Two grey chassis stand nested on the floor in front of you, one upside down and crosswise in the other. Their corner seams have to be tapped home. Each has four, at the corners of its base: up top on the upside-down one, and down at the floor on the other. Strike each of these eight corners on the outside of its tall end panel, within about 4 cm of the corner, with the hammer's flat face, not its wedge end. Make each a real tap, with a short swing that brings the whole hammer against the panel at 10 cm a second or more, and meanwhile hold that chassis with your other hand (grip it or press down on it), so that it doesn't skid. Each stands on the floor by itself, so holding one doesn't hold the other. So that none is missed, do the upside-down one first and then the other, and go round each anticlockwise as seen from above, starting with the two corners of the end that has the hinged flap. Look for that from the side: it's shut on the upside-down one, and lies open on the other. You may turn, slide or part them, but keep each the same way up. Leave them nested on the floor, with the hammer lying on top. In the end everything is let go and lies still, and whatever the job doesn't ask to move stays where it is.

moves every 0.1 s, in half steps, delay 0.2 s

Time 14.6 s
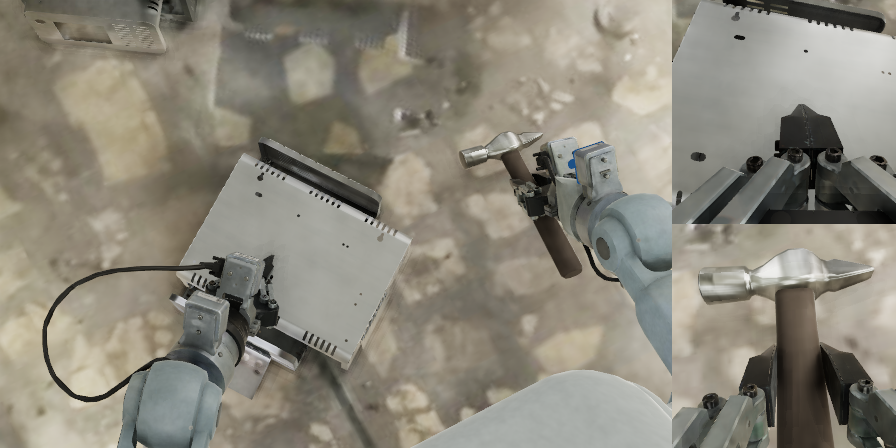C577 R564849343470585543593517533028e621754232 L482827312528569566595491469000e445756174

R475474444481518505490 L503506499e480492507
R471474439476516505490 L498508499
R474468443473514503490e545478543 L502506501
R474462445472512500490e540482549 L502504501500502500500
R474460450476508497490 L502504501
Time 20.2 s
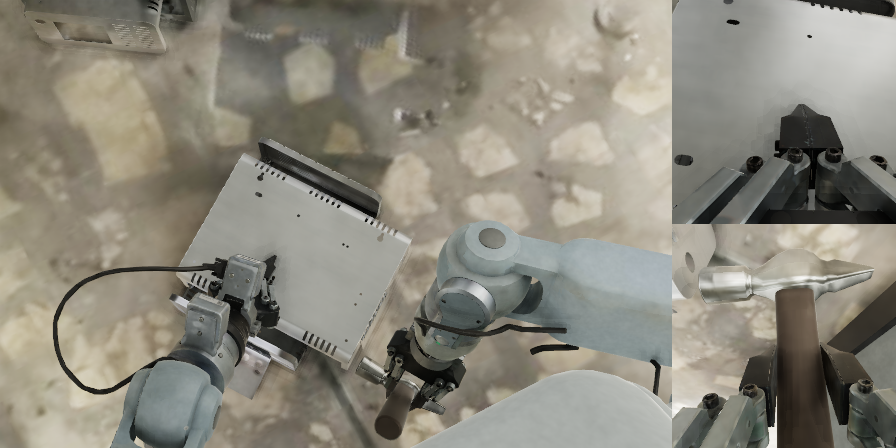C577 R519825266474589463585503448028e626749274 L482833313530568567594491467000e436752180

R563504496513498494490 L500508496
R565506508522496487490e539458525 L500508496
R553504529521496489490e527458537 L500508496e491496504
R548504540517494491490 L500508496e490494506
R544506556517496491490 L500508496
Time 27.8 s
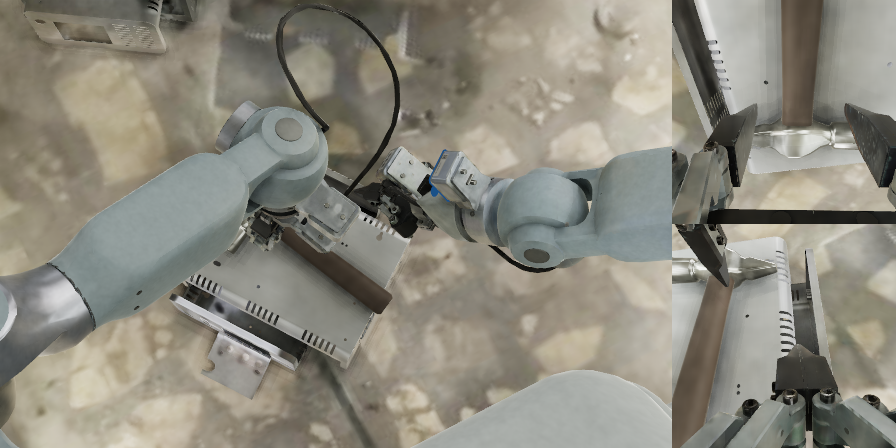C577 R507820332435572526545509589000e631717309 L485819321496600504441500419057e425710264

L506496501
L504498500
L503498502
L503498502
L504498500
L504498500
L503498502
L503498502
L503498502
L503498502
L503498502
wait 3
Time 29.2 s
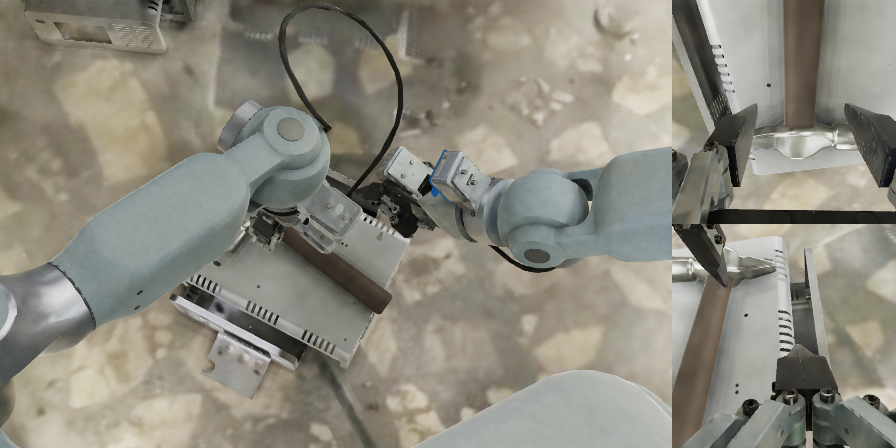C577 R507821332435572526545509589000e631717309 L485819321497600504440501420057e425710264

hold
L502514497
L503530495
L502542489
L501546487
L501544491
L500544493
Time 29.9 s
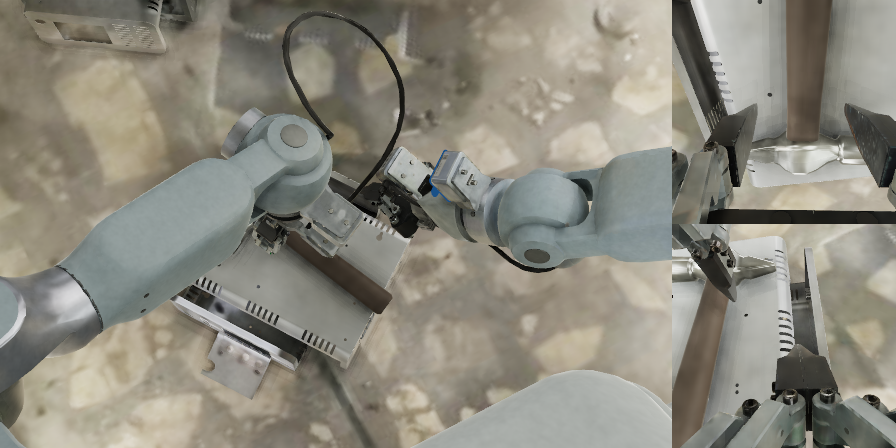C577 R507821332435572526545509589000e631717309 L486824320497600504440502420057e426712264

L498534496
L496524495
L498512499499502502460
L499506497499502502460
L499504497500500500460
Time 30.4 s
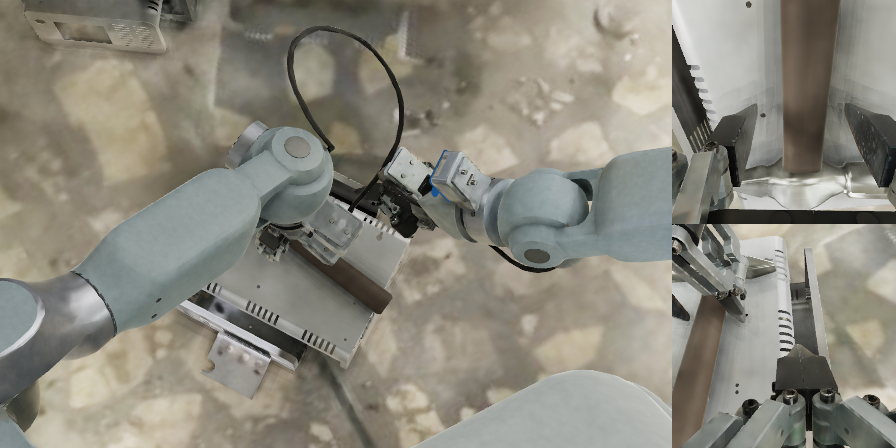C577 R507821332435572526545509589000e631717309 L486831320497600504440501420052e428716263

L498502499500500500472
L499502497500500500473
L499502497500500500473
L498502499500500500473
L492480502496486495490
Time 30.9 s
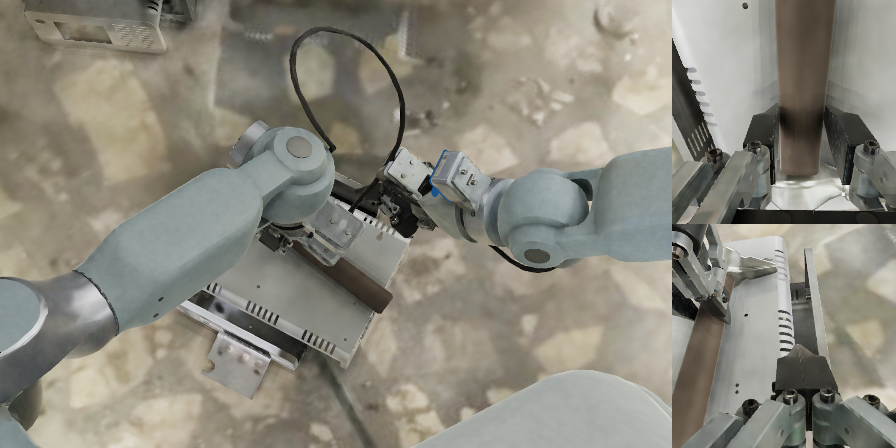C577 R507821332435572526545509589000e631717309 L486831319496600503440500420028e428716263

L484456504494472490490
L464450518495464488490e464492470
L450454529496464486490
L444472532496464486490
L437484532496464486490
L436494537498466487490
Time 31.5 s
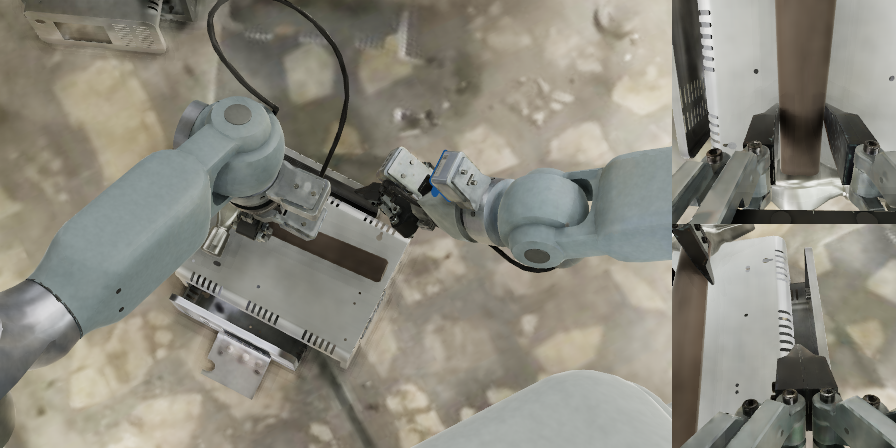C577 R507821332435572526545509589000e631717309 L479823321506600498462500408028e423715258

L436500541498468487490
R496502495498498499500 L444506548499468486490
R491506488497496498500 L450508554500466484490
R481502470 L460512560500464484490
R473498459499498497500 L471512569501464482490
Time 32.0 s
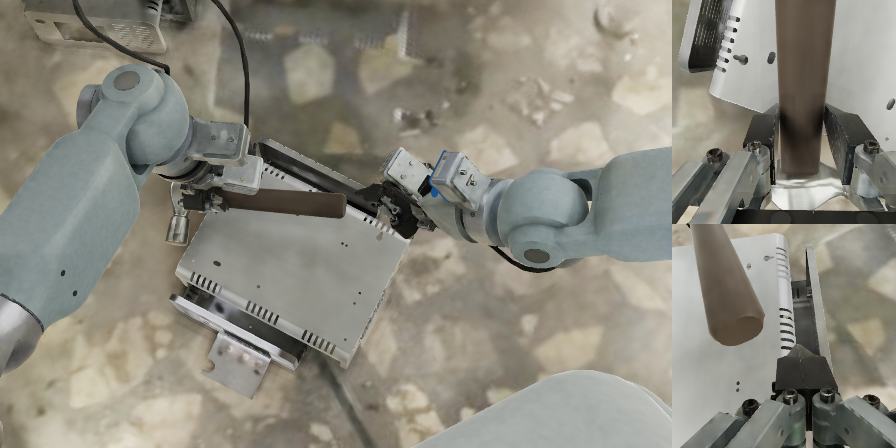C577 R507821331436572525545509589000e631717309 L465823331519598499490501401028e420717254

R463506453 L485510572502466480490
R457514456 L485508572503464483490
R461522468499498497500 L484506570504462486490
R468526479 L485500568505462484490
R480522491 L480494565506462485490
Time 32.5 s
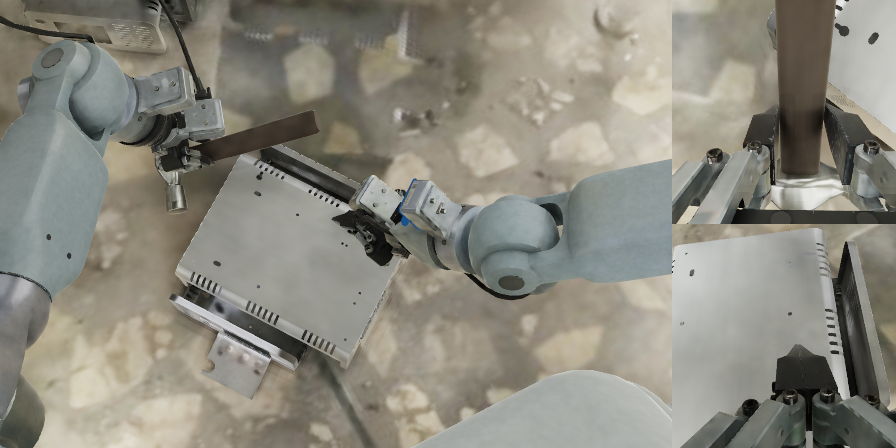C577 R500823324436573524544509589000e626722310 L460826345532594507517501402028e426722258

R493522496 L475490562505462487490
R498520499 L475488555506462490490
R498516499 L479488548506466490490
R498510499e501510491 L490490529504480493490
R498510499e501510491 L486492524504480493490
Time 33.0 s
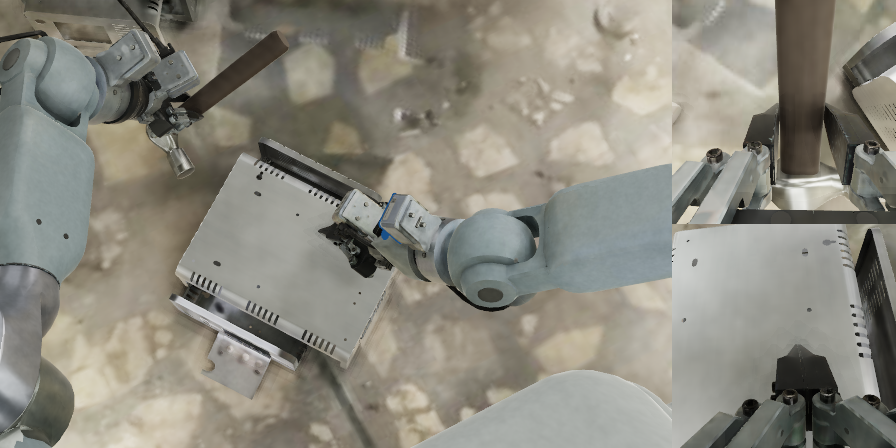C577 R495829321437574523543508590000e621728311 L455826362538589525552502414028e431725260

R498508499 L491488527507476492490
R498506499 L491490520506482494490
R499506502 L495492516506484494490
R497506501 L498492520506480494490
R498506499 L499492513503484495490
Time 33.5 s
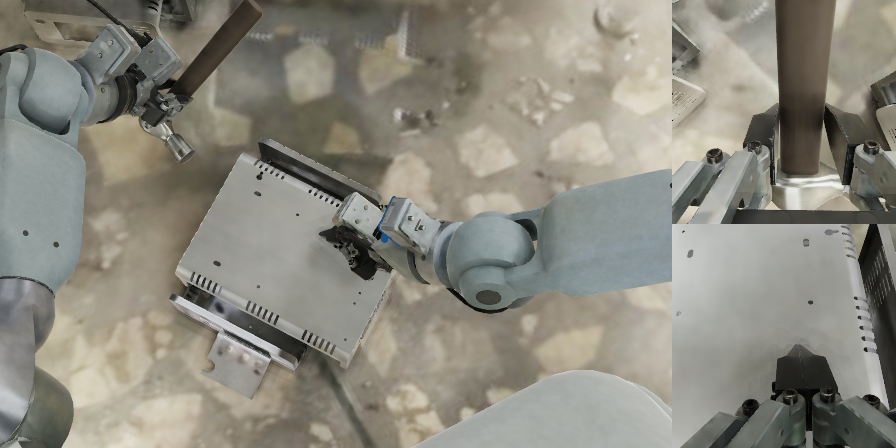C577 R495831321437574523543508590000e620729309 L451825367536587535567502425028e430728257

R498506499 L502494513506480494490
R499510497 L501496517510474492490
R498512499 L508500510510476492490
R499512497 L511502504510478492490
R498506499 L514496504508488495490
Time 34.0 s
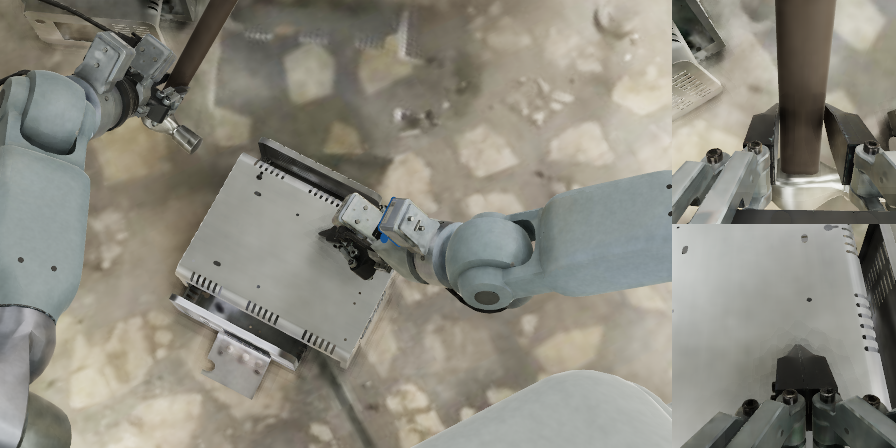C577 R495833321437574523543508590000e620730309 L450826370531583546580502441028e429732251

R501506498 L510492503
R502506497 L505486508
R502506497 L502486508
R504506498 L502488508
R504506498 L500490507
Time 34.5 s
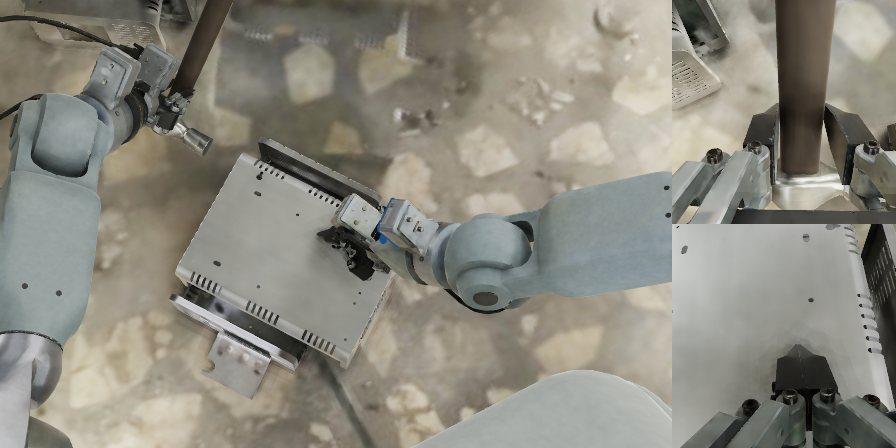C577 R495833321437574523543509590000e619730309 L451827370530581550585502447028e429736246

R504506498 L500490507
R504506498 L500490507
R502506497 L500490507
R504506498 L500490507
R504506498 L500490504
R504506498 L500492504
R504506498 L500496504
R504506498 L501496503
R504506498 L501496503
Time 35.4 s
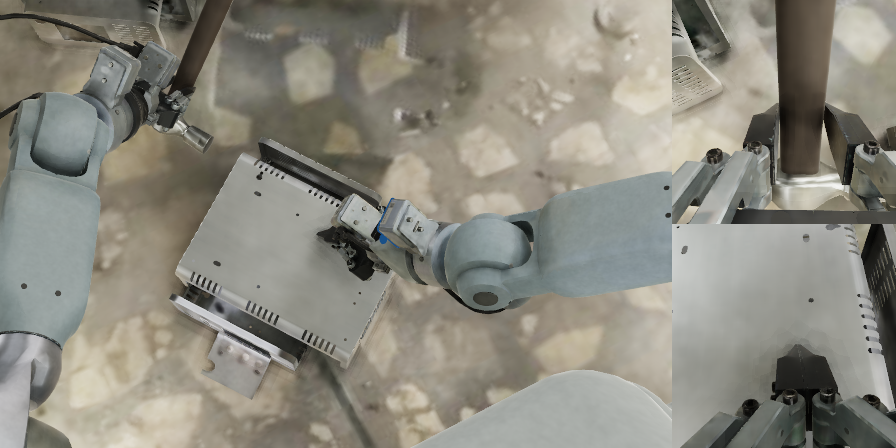C577 R495833321437574523543509590000e619730309 L451826370530581551585502447028e429737246

R504506498 L501496503
R504506498
R504506498
R504506498
R504506498
R504506498 L511512497498498499490
R504508498 L523528493494498499490
R504508498 L548526477
R504508498 L565516464
R504508498 L575506460
R504508498 L524500491
R504508498 L471500518
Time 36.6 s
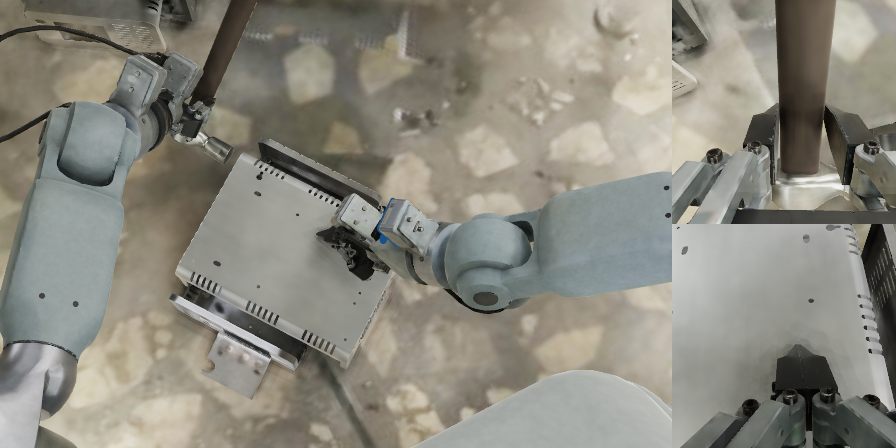C577 R494833321437574523543509590000e619730309 L459830366529582549586501448028e430739244

R504508498 L445502507498498499490
R504508498 L434504489496494502490
R504508498 L444508465495494501490
R504508498 L452506455495496501490
R504508498 L462506450e465490461
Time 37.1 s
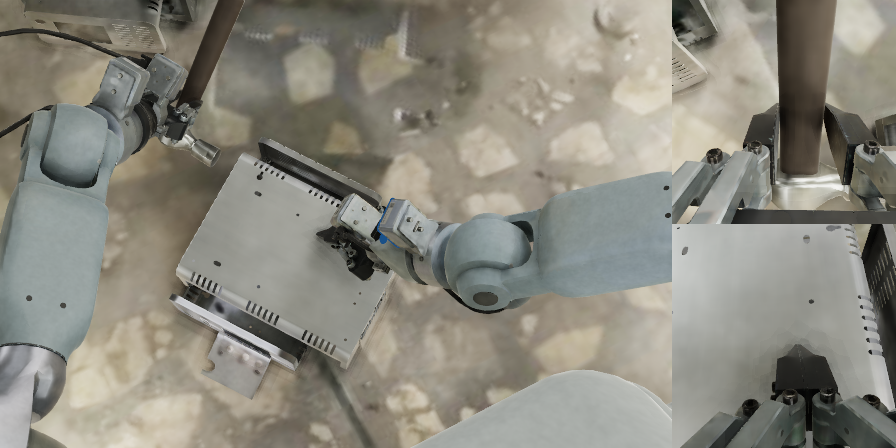C577 R494833321437574523543509590000e619731309 L452829365529582549586500449028e428738243

R504508498 L468506448497498501490
R504508498 L470508445
R504508498 L473508444496498500490
R504508498 L475506444
R504508498 L475504444497498501490
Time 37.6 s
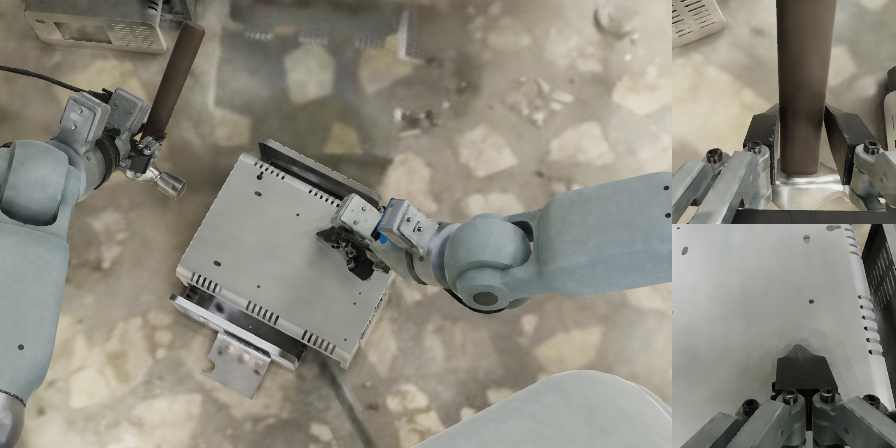C577 R494833321437574523543509590000e619731309 L441830354526584547588500452028e420736232

R504508498 L477506440497498501490
R504508498 L480506439496498500490
R504508498 L487506439494496499490
R504508498 L496504440496494500490e478484455
R504508498 L532504447e485490459
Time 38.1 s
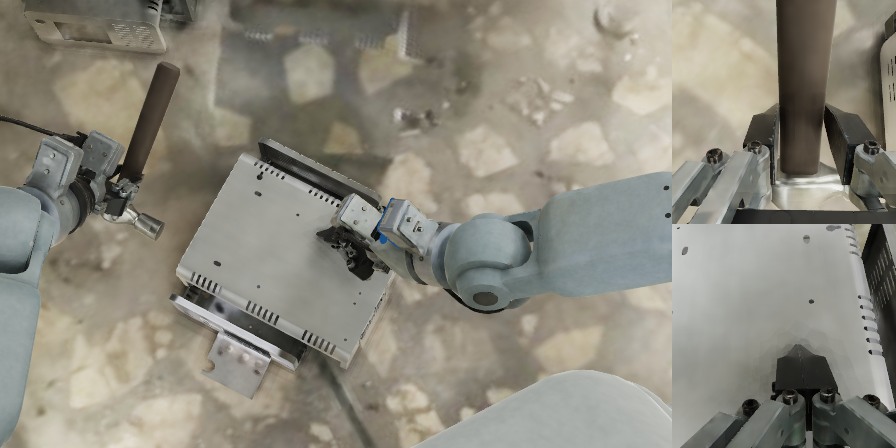C577 R494833321437574523543509590000e619731309 L434831339525585546589498454028e414735220

R504508498 L562506453
R504508498 L583506458
R504508498 L529504487
R500500500500500500500 L500500500500500500490
R500500500 L500500500500500500490
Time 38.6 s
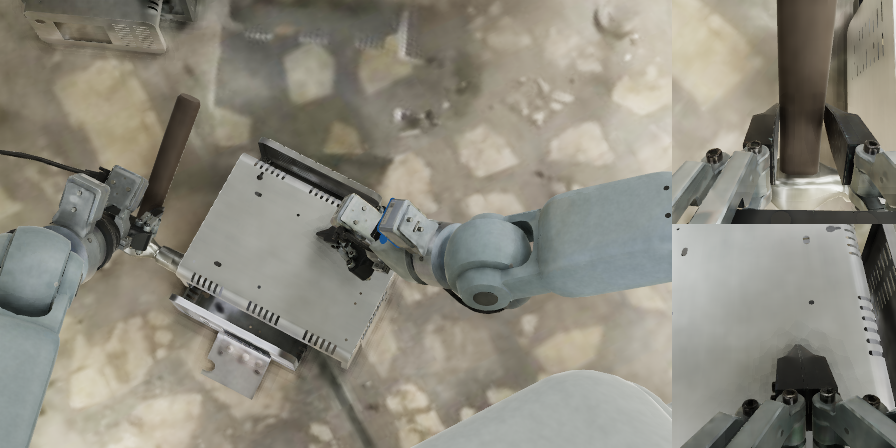C577 R494833321436574523543509590000e619731309 L442831330524586545590498456028e412734212

L512500495
L508504495
L503504495
L503504495
L483502497497488501490
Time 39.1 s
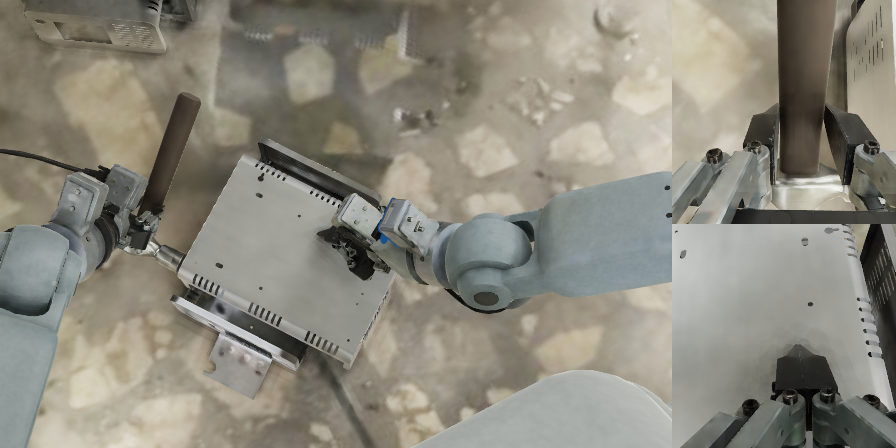C577 R495833321437574524543509590000e620730309 L442830330524586546590498456028e412734211

L465498500496476502490
R505478508501498498530 L453506486502468501490
R511458516499498497530 L454514472505464499490
R518466541501498498524 L455532450505464499490e501502440
R522484557503496499507 L463536445507466500490e500498442
R527498565502500492500 L469538438506472501490
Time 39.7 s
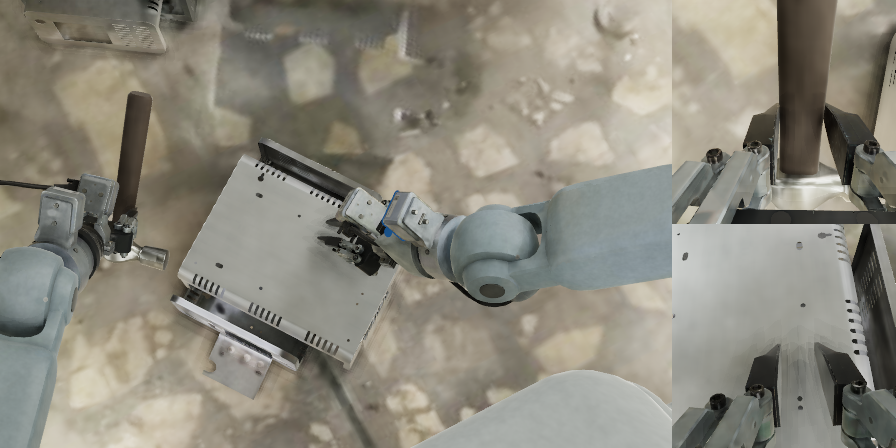C577 R497830322438575522543508590023e621728310 L433831329513585551597499477028e414737205

R524500565502506489500 L479542434504472500490
R514498550502506492500e500498500 L482536436504470500490
R516504540501502494500e504500498 L486534434503470499490
R514508527500500496500 L495530430497470501490
R516508524 L500528426493468500490
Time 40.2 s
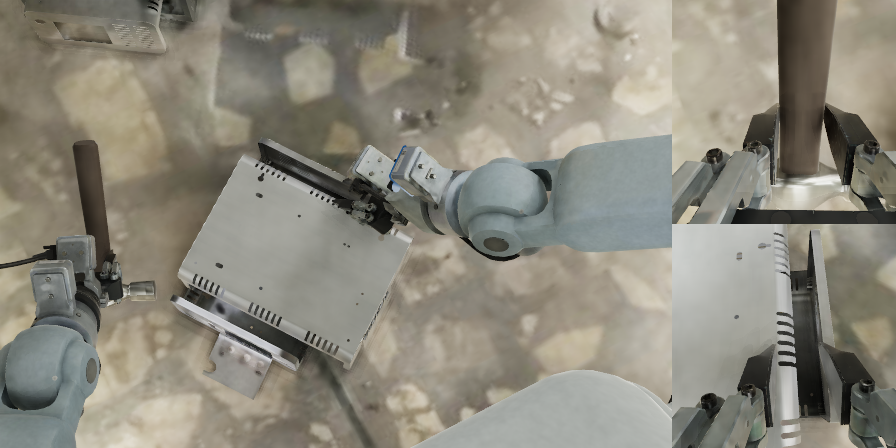C577 R502829335442578523543505590029e623723312 L423839314495581558600499509028e416738190

R512506519502500497500 L509518431489468498490e516506470
R509504519 L515510435486468496490e515508479
R505504515500500496500 L516500442481470496490
R505506512 L514496445479472492490
R503506511 L509490457480472491490
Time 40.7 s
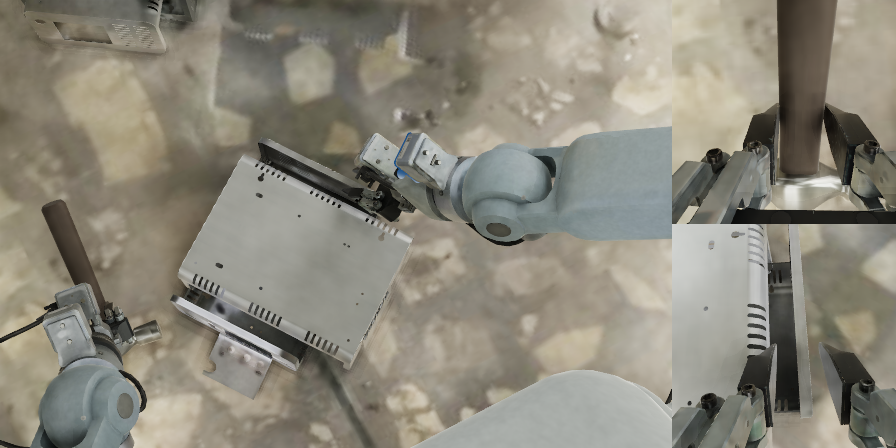C577 R505831339445580523543503590029e624723312 L422844296479587545592501540028e420740181

R502508508501500498500 L502488462482472492490
R501506505 L502492478489484496490e488494512
L501494479489484496490e483490518
L496494475485480494490
L497494482490484494490
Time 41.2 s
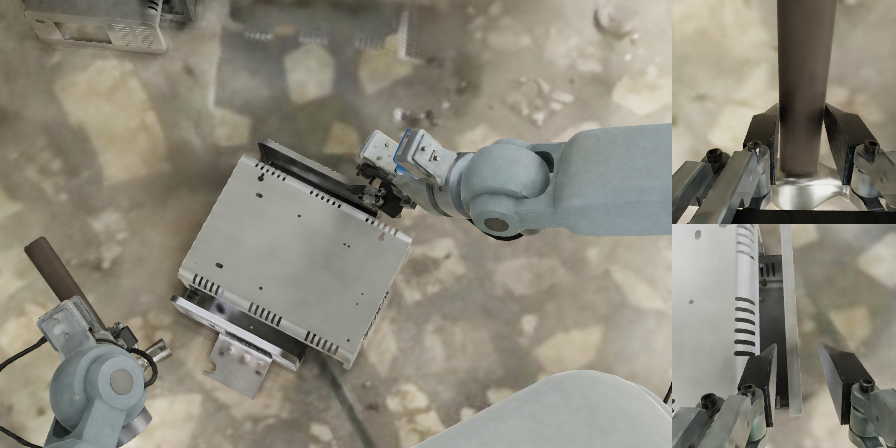C577 R506832340446581523543503590029e623723312 L424843287479594527581502558028e423743182

L498496487490484494490
L497500482486480492490e491498523
L497500489490484494490e485492521
L493504491491480495490
L495510488488470493490
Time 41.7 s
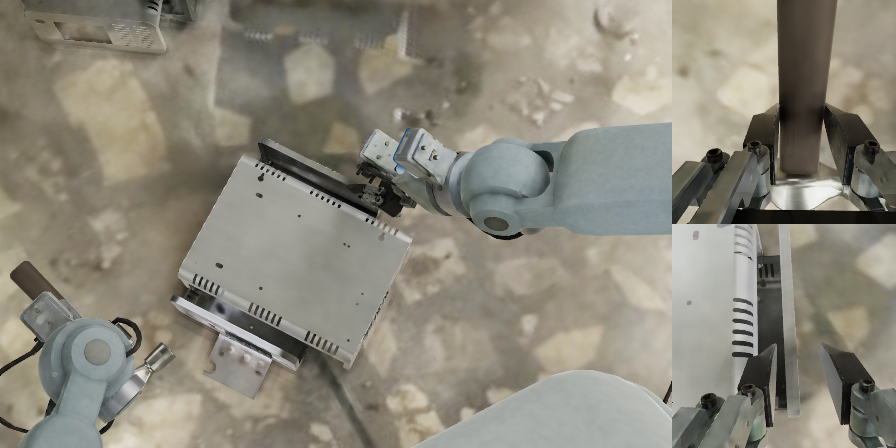C577 R506832340446581524543502590029e623723312 L425841282483598512569503573028e422744186

L500514496491472492490
L498514503494478494490e500506528
L497510498497490498490e494496518
L494506494
L495504492
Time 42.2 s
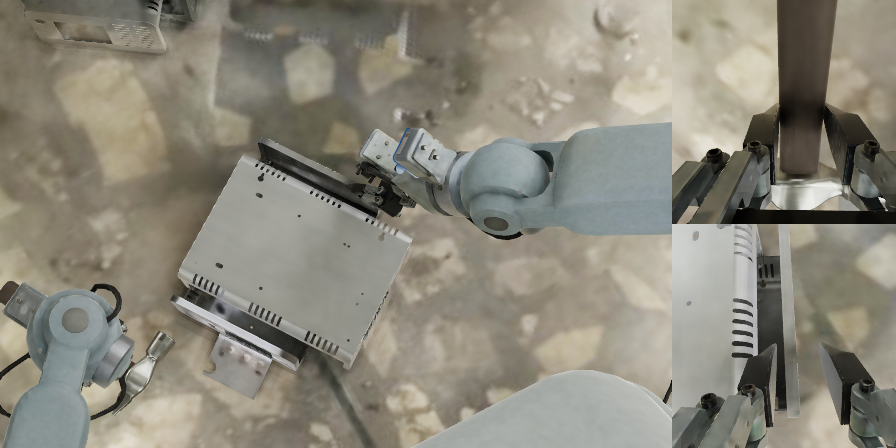C577 R506832341446581524543502590029e623723312 L425843282488599502552504585028e423746192

L497504494
L499504495
L499504495
L497504494
L497504494
L497504494
L497504494
L497504494
L499504495
L500504496
L502502497
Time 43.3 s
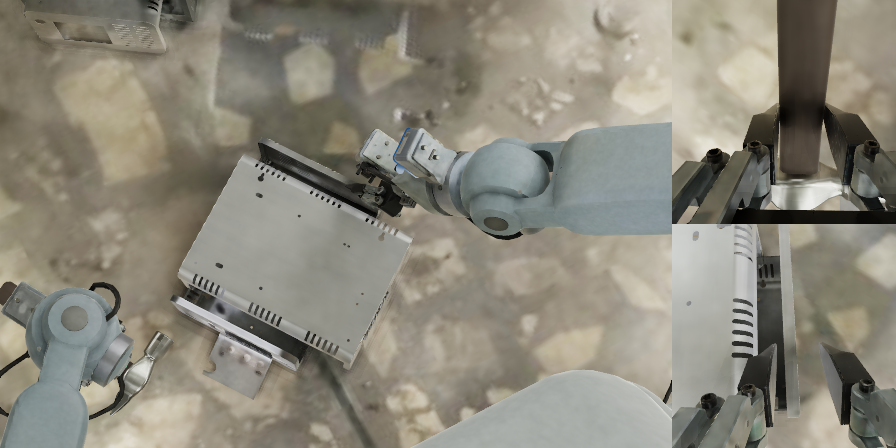C577 R506832341446581524543502590030e623723312 L424843282488599502552505585028e422745193

hold
hold
hold
R499514502 L500510500498498499490
R499530502 L499518497
R501536498 L501522498
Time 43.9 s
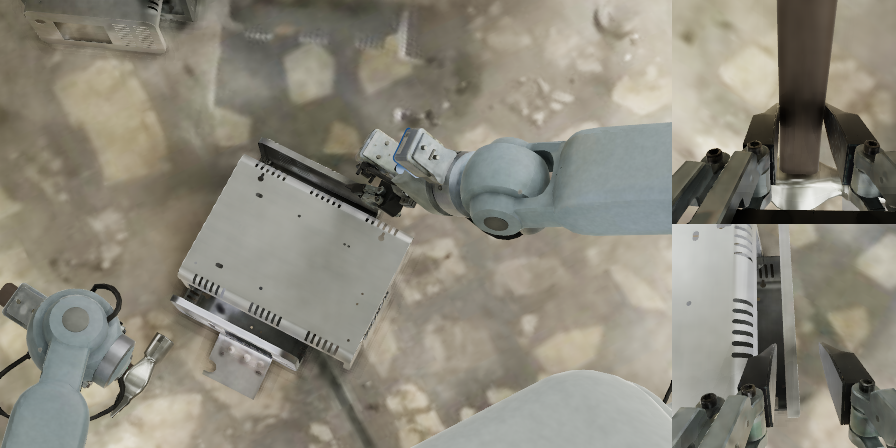C577 R506833341446581524543502590030e623723312 L424844281488599501552505585028e422745193

R505534496 L500522500
R501524494498500499471 L501524498498498499490e496498511
R501518491498500499471 L502524497e495496513
R500510493498500499481 L498522499
R505506499 L496520500498498499490
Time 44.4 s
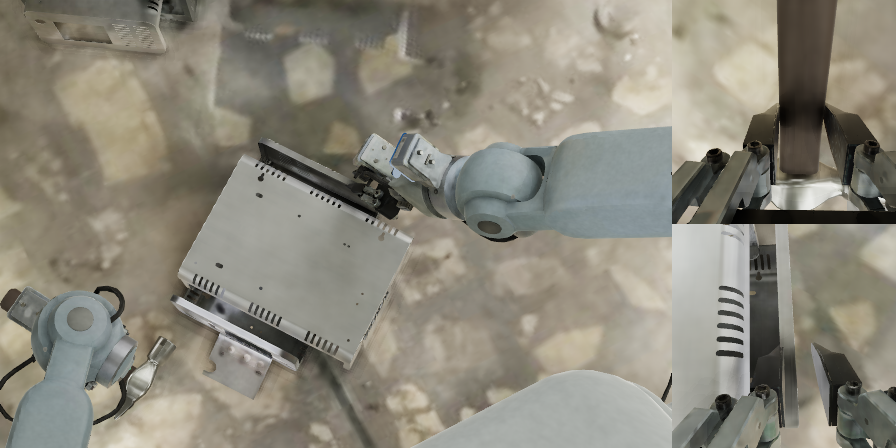C577 R505839341446581524543502590012e620726312 L424849281488599500551506586028e423746194

R506504497 L505526512
R506504497 L513532526
R505504499 L524520547
R505504499 L528506558
R505504499 L530498571
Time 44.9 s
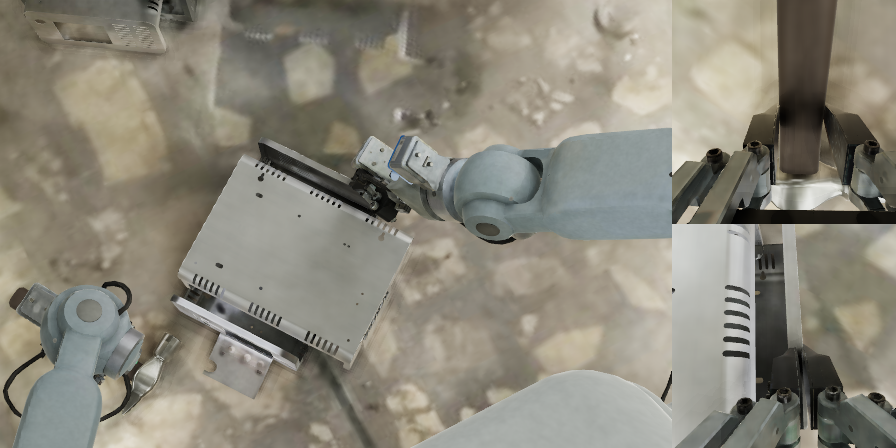C577 R505839340446581523543503590004e620727312 L426856283489599499550506586028e425748198

R505504499 L505498519
R505504496 L481500465
R503504495 L492478447501496498490
R505502496 L511458446501492498490
R503502495 L527454470504494498490
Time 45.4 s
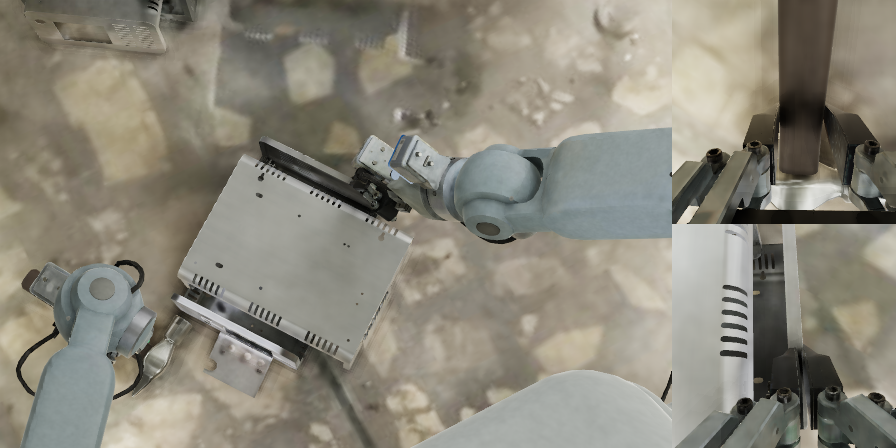C577 R505839341447581524543502590004e620727312 L427856286489599499550507586028e427750202

R505504496 L541466471504496498490
R505504496 L547476460503494499490
R504504498 L549482460e492488470
R503502495 L552488463501496498490e493490477
R503502495 L553490466
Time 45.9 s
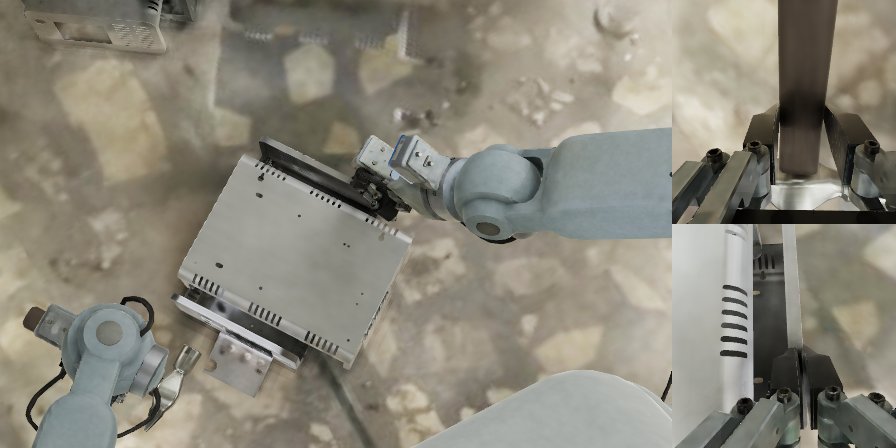C577 R505839341447581524543502590004e620727312 L435848276489599500545505589028e425747191

R505504496 L562498462499496497490
R504504498 L562502462499494497490
R502502497 L560508466
R503502495 L565512469501496498490
R505504496 L566518471501494498490
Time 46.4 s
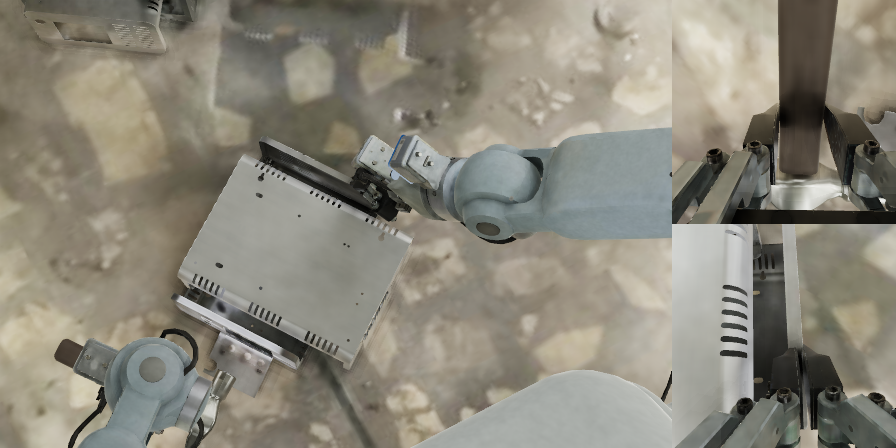C577 R505839341447581524543502590004e620727312 L447847267490599499540505591028e426746185

R505504496 L565524473501494498490e515512498
R503502495 L557538487499494497490e518516508
R502502497 L548548498499494497490
R504504498 L537530531
R505504496 L533510550
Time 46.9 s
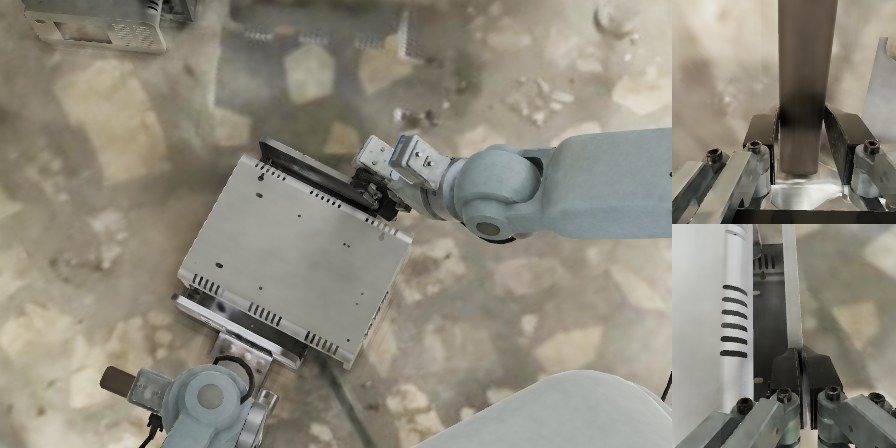C577 R505839341447581524543502590004e620727312 L460852261490600499536504593028e430749183

R503502495 L533500570
R503502495 L507500520
R503504495 L480500463
R501504494 L482474459501508498490
R501504494 L495450476502516497490
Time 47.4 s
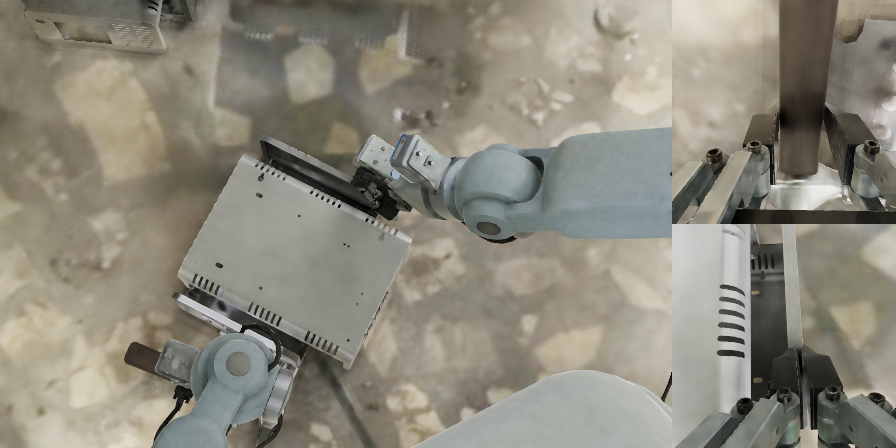C577 R505839341447581524544502590004e620726312 L466856268491600499534504594028e435755191

R501504494 L515432506507526492490e457464491
R501504494 L519430511507530492490e454464499
R501502494500498500527 L520434521509532493490
R501502494500498500527 L528436528510532492490
R501472498500500500521 L533442534509532489490
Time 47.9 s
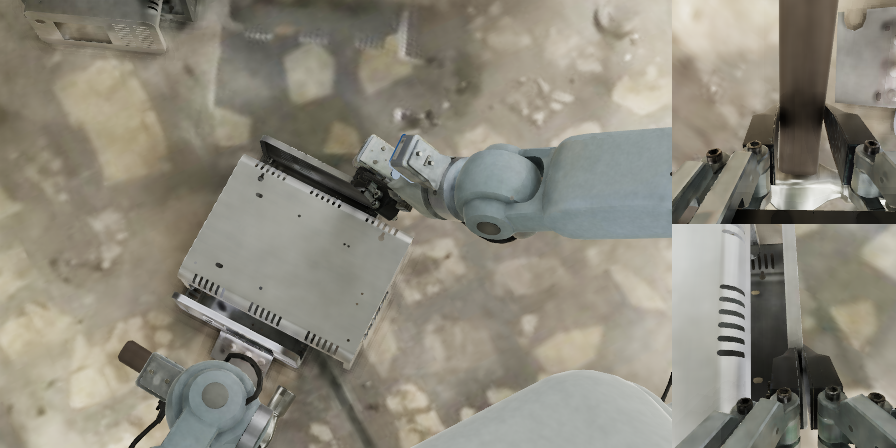C577 R505839341447581524543502590006e620726312 L465844264494600503552500586028e426747186

R498440503500500500506 L533444538509532489490
R491442507503484502529 L532450544507528488490
R488460505503468502529 L532456549507528488490
R499480502503464499520 L531468558503522490490e489498554
R500482507504464500505 L532476563501516494490e496506570
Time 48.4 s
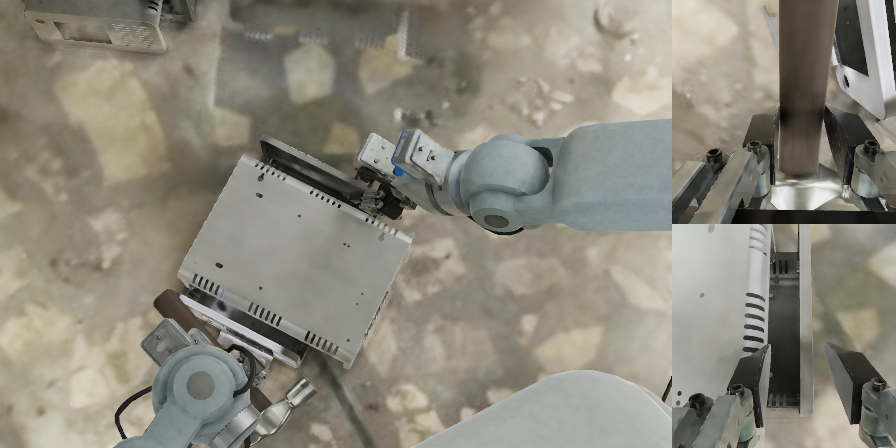C577 R505832338445582518535503594045e623722313 L473831272506599509573490568028e421743190

R500484504506462501500 L530486567498514499490
R499486502508464502500 L527490565495512501490
R498488499508464502500e498488508 L531490565495510501490
R500488496506464501500 L530488564494510503490e512498602
R498488499506464501500 L531488562492512505490e506486611
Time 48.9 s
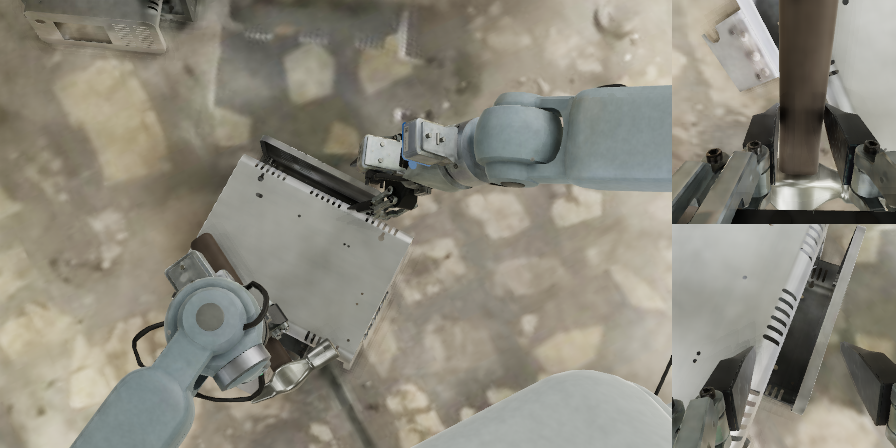C577 R505829335442581500500500600058e622716317 L480826287510599506581489557028e422745207

R496488500507462504500 L526486566493514508490
R495490497505462503500 L527488565493516508490
R498492499506464501500 L532492561493520508490e526476606
R496490500505464503500 L527510553493526508490e520464600
R497492498505462503500 L516524547493532508490
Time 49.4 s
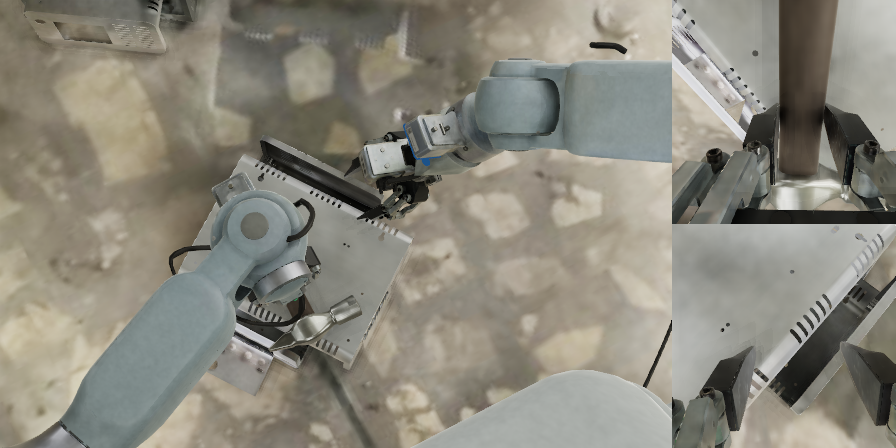C577 R506828332444581483466496594058e619713320 L488824301505600498588496547028e428745231

R497492501503462502500 L505534524495518504490
R496492502503462502500e470506512 L500536507e500480528
R495492504504462500500e467508513 L498528499e489472526
R492490502503464502500 L496518500
R488488497502464501500 L495508501499500502531
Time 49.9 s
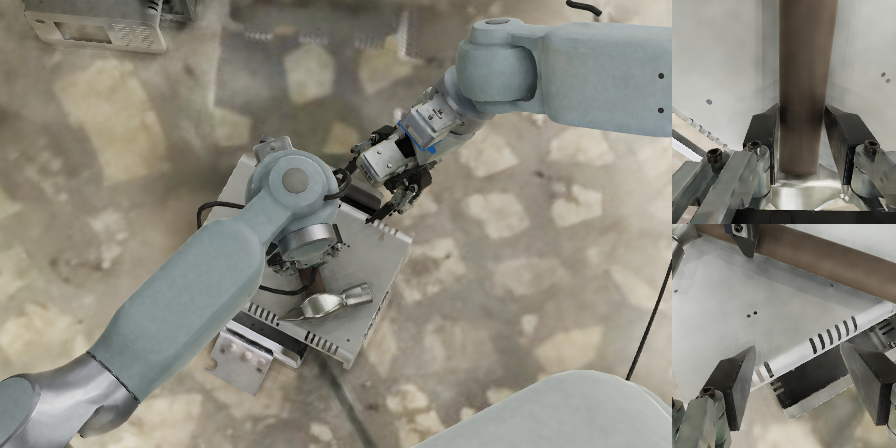C577 R506827329451581467438494578058e613713324 L492829309502600494595500532028e431740245

R490488497503464499500 L497504501499500502531e490470524
R488488493504462498500 L500476500499500502527e480454530
R486486492504462498500 L493450500499502502509
R480482486504462498500 L493440496503498499474
R479482481505462496500 L490446489506494501473
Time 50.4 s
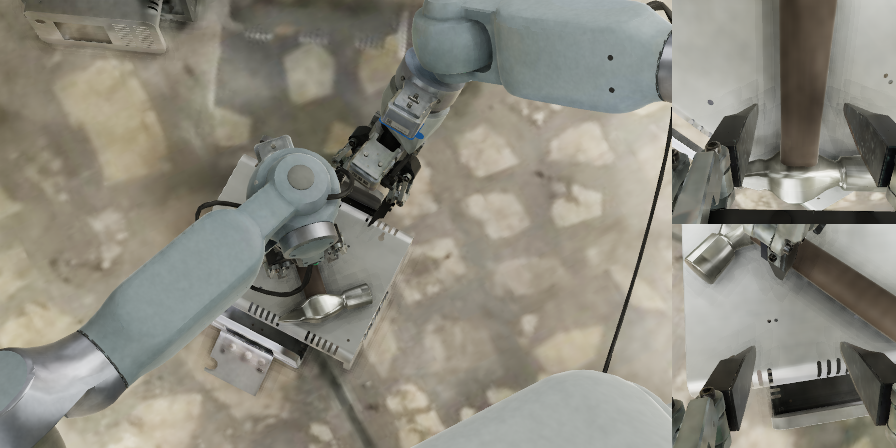C577 R505825326466581453415494553058e601714329 L492830309501600493595501532056e429733250

R470478473505462496500 L480472472509492501481e453458481
R464476467505462496500e438500510 L472498458512492500495e445458467
R463476464506462497500e435498508 L453512449511490504500
R461476463506464497500 L462512450511490502500
R467482469506466497500 L473508456509492501500
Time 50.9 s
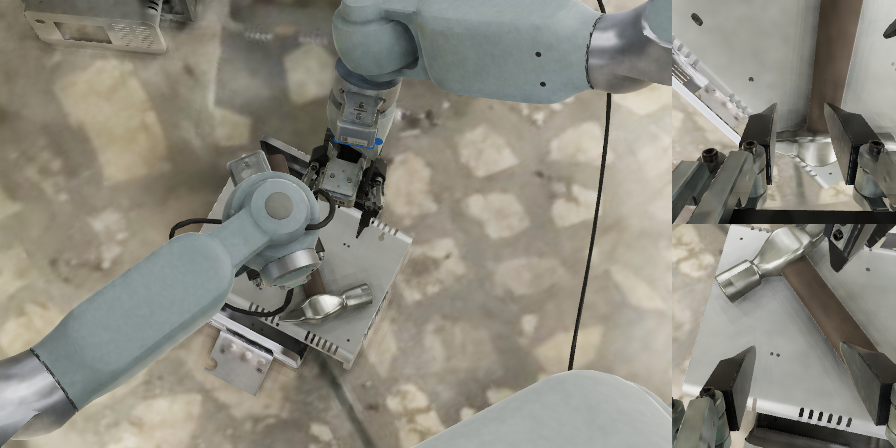C577 R499821318489584447402498517058e584713333 L485820304500600502592499539031e418724245

R471488474505468496500 L478504459506492501500
R486494489504482498500 L492502474e486482492
R487496495504484500500e465478505 L493504480500496500500e488480500
R491498495504478500500e456476504 L485502482501496503500
R489496496502484501500 L489504484
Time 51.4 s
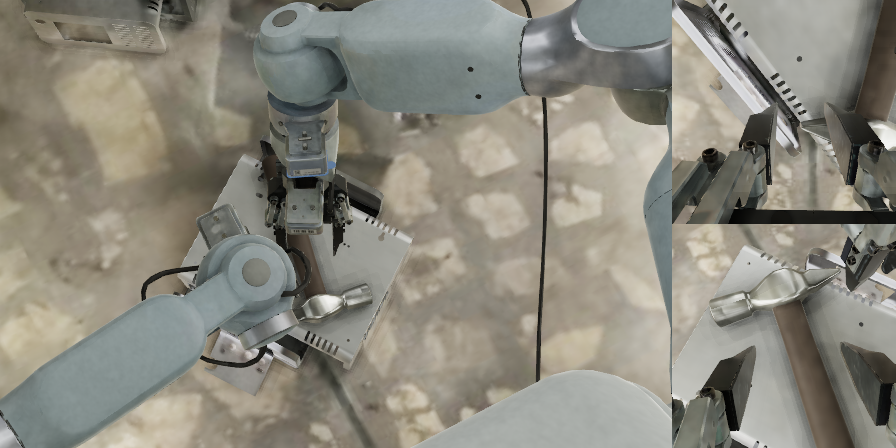C577 R493818310504586449400501494058e571712333 L479821296499600509589497545031e411722235

R492500498502486501500 L492504486499496502500
R496506500503478499500 L492506486
R490506494503472499500e447488494 L491506483500496500500e491488495
R491508499504472500500e447486494 L491506483502496501500e492486498
R497504505502484501500 L492506486501496503500
